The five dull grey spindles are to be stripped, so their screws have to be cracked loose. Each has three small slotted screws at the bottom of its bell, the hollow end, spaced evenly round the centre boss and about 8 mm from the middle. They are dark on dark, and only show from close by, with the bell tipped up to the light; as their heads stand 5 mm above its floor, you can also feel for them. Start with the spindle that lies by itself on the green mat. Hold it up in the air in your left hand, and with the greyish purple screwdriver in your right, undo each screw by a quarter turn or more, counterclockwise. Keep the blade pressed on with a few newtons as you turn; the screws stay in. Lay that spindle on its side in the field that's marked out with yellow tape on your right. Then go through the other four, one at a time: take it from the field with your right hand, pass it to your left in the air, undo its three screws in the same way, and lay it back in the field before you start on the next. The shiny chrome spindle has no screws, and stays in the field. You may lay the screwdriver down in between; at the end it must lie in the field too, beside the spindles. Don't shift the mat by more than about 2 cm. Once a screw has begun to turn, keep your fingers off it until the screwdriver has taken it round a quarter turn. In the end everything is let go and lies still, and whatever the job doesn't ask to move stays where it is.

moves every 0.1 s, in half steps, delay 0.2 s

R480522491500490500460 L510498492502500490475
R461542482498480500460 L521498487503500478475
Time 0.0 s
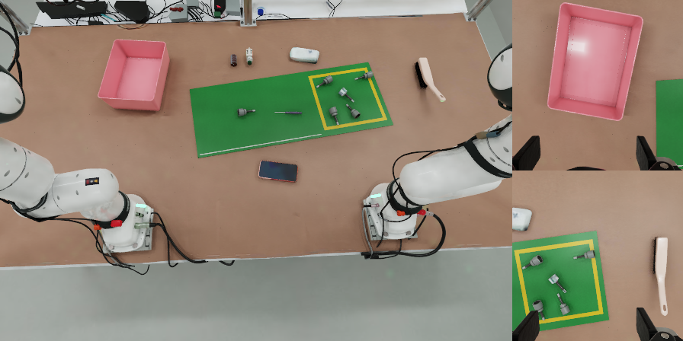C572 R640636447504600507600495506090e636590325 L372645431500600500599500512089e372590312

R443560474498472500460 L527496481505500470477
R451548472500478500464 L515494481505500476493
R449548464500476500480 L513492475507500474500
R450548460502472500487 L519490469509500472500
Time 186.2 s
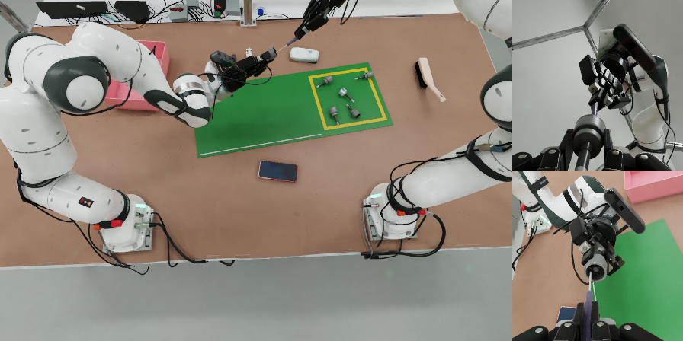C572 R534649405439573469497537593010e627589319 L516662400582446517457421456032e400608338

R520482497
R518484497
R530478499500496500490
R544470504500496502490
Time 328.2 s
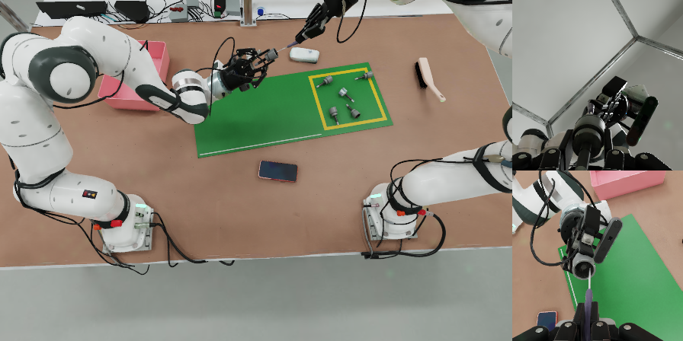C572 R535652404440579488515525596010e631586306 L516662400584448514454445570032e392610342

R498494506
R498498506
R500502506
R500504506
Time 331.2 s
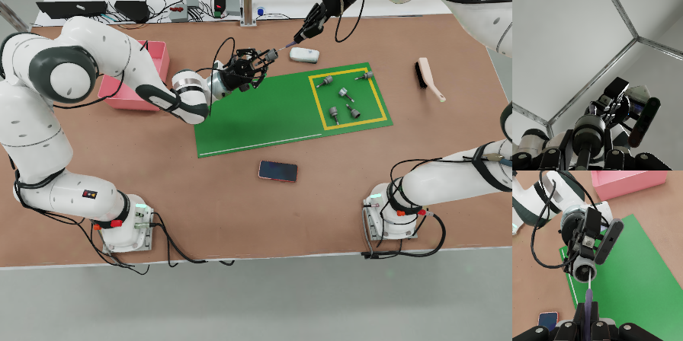C572 R534652404440579488515526595010e630586307 L516663400584448514454445570032e392610342

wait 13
R498498496
R496500496
R494500496
R494502496
R492502496
R492502496
R492502496
R490504496
R490504496
R490502496
R490502496
R492502496
R492502496
R492502496
R492502496
R492502496
R502496498
R514488499
R520484501
R524482501
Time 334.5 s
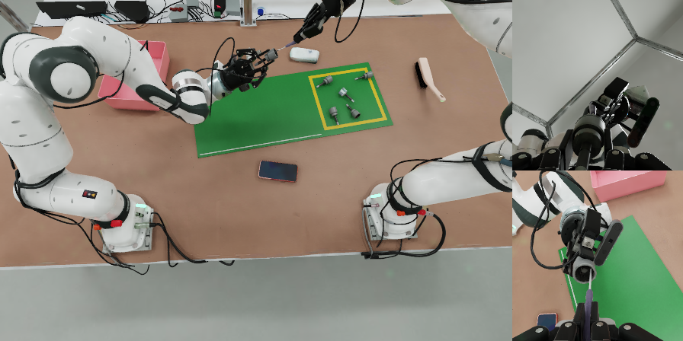C572 R534652404440579488515526596010e630586307 L516663400584448514454445570032e392610343

R520482499
R516484499 L496506500
R512488501 L494508500
R508490500 L492508500
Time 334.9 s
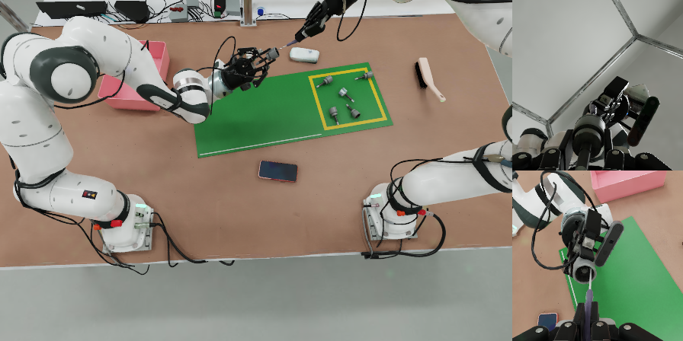C572 R534651404439579488514525596010e630586306 L516662400584447514454445570032e393610342

R504492500 L492508500
R502494498 L492508500
R502496500 L492508500
R500496502498498498491 L492508502
R500496502 L494506502
R502498504 L494500502
R506498506 L496494502
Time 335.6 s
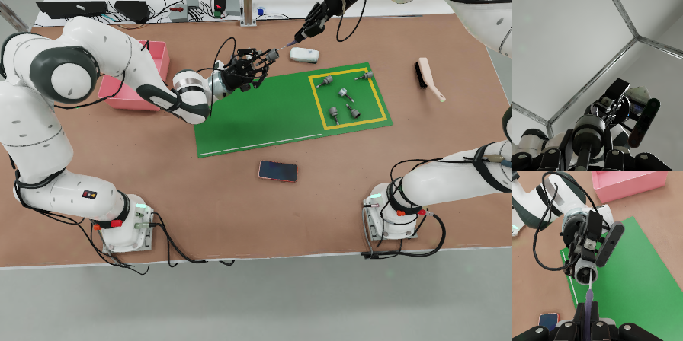C572 R534651403439579488514526596010e630586306 L516663400584448514454445570032e393610343

R508498508 L498490500
R508498510 L500490498
R508500510 L502490496
R508498510 L502490496
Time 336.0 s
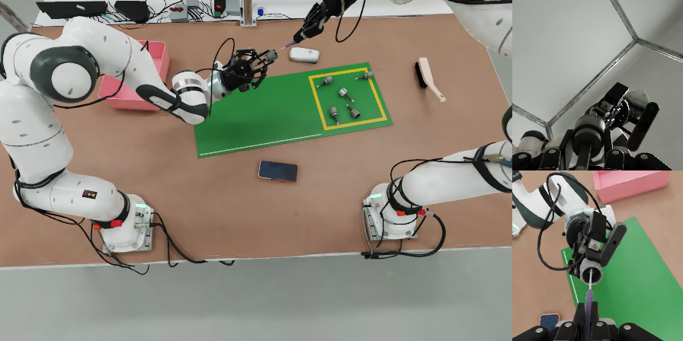C572 R533651403439578488514526596010e630586306 L516664400584448515454446570032e392610343

R508498510 L500490496
R508500508 L500492498
R508500508 L498492500
R506502508 L498494500
R504504506
R502506506
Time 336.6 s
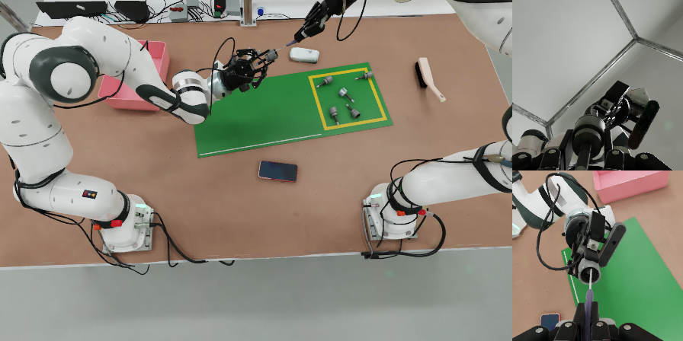C572 R534650403439578487514526596010e630586306 L516663400584448514454446570032e392610343

R502506504
hold
hold
hold
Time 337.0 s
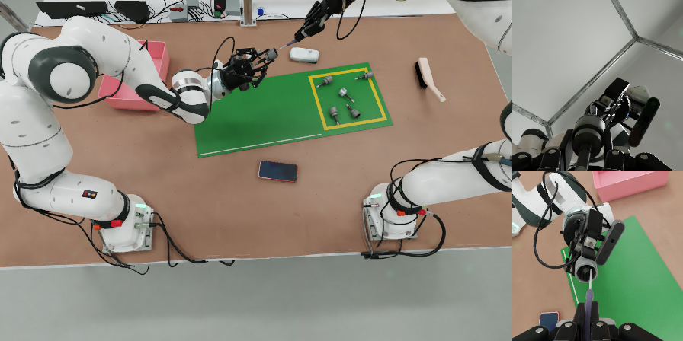C572 R534651404440579487513526596010e630586307 L516662400584448514454445570032e392610342

hold
hold
hold
hold
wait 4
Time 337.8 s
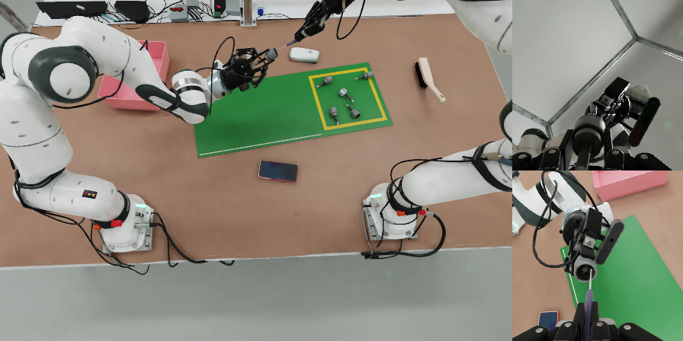C572 R534651404440579487513526596010e630586308 L516662400584448514454445570032e392610342

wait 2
R500498500
R498496500
R498498500
R498500500
R498502500
hold
R498504500
R498504500
R496506500
R496506502
R498506502
R498506502
R498506504
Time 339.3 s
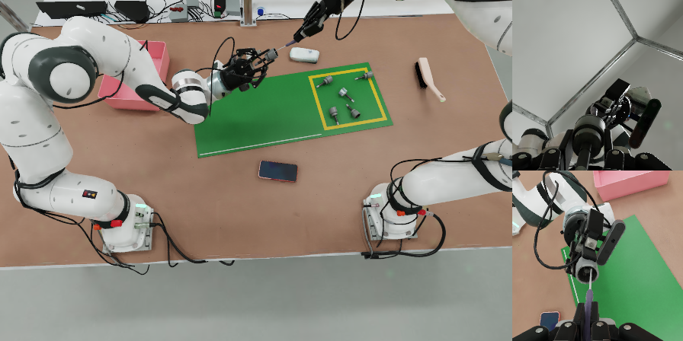C572 R533651404440579487514526596010e630586308 L515662400584448514454445570032e392610342

R498506504
R498506504
R498506504
R498506502
R500506502
R500504500
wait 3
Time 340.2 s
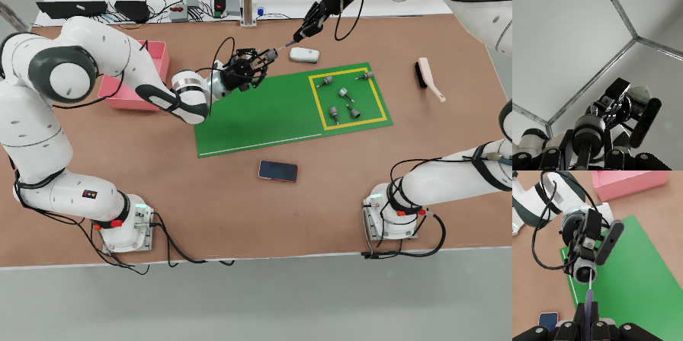C572 R533651404440579487514526596010e630586308 L515663400584448514454445570032e392610342

hold
R504496500
R510492500
R514488501
R518484501
R516484499
R512482497
R510484496
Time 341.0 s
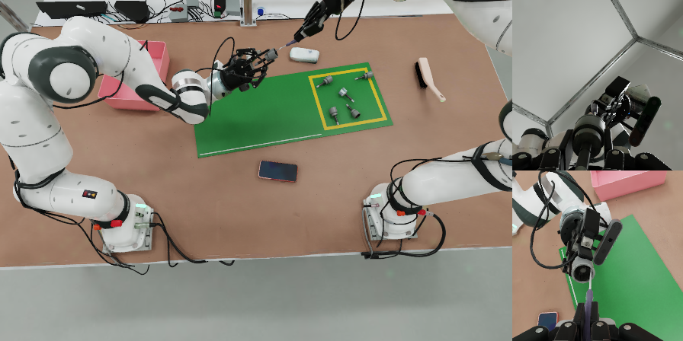C572 R534651405440579487514526595010e630586308 L515662400584448514454445570032e392610342

R508484496
R508484496
R506486494500498502491
R506488496
R504488496
R504490496
R504492496
R502492496
R502492496
R502492496
R502492496
R502492496
R502492496
R502492496
R502492496
R502492496
R502494496
R500496496
R498498496
R496500498
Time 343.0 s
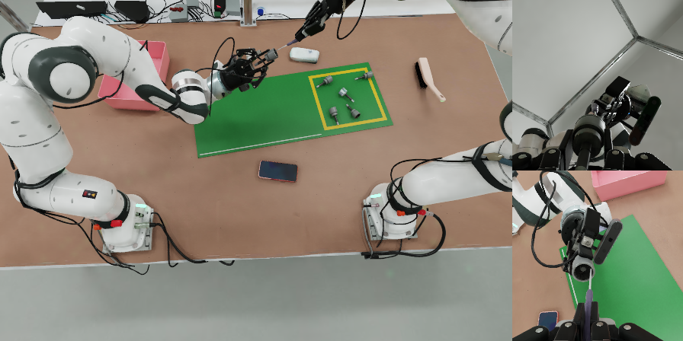C572 R535651405440579487514526596010e630586307 L515663400584448514454445570032e392610342

R496500498
R496500498
hold
hold
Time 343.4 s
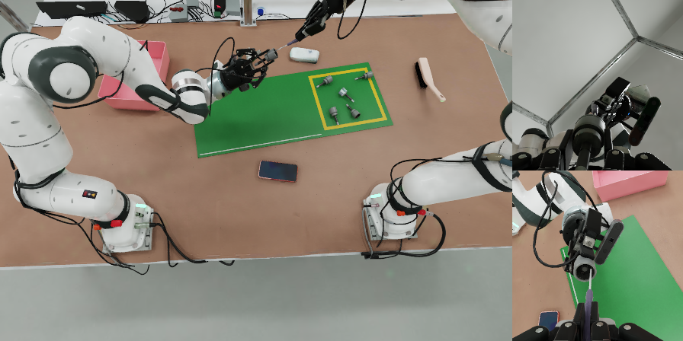C572 R535650404440579487513526596010e630586307 L515663400584448514454445570032e392610342

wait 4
R498504500
R496504498
R496506500
R496506500
R496508502
R496508502
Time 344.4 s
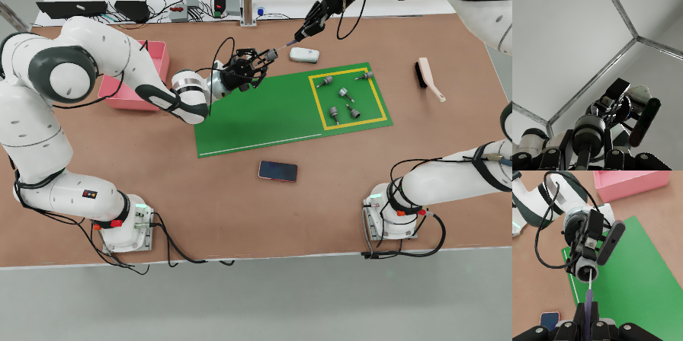C572 R534650404440579486513526596010e630586307 L515663400584448514454445570032e392610342

R496508504
R496508504
R494508504
R494508504
R494508504
R496508504
R496508504
R496508504
R496506504
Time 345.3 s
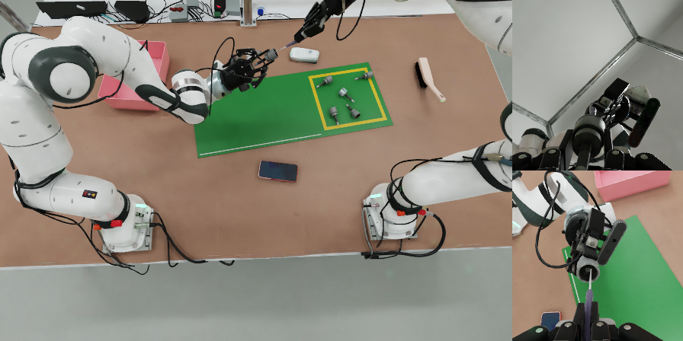C572 R534651403440579486513527595010e630586307 L515663400584448514454445570032e392610342

R496506504
R498506502 L504498498
R498504502 L504498498
R498504502 L504498496
